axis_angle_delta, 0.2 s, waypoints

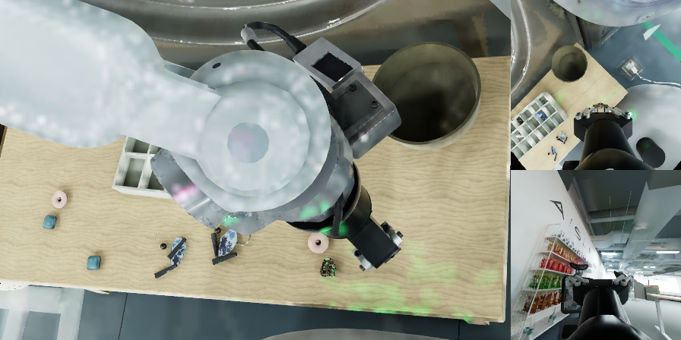R -10 -888 925, 28 -86 44, -96 -25 11, 98. L 289 11 271, 0 -1 -100, -68 -73 1, 15. Camera 151 -185 933, 27 45 -85, 16 -89 -42

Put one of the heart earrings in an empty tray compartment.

left position: 1.5 2.1 0.8; rotation: 0.01 0.04 -1.00 2.1; gripper: 0.9
